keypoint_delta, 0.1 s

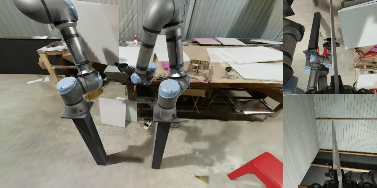R -203 410 910, -89 -37 25, -25 -4 -97, 6. L -513 34 1002, 67 72 -20, 28 0 96, 6. Camera 1483, 0 62 78, 100 0 0

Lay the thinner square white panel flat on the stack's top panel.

R519484503498514504499517517 L487521516510488490511490502
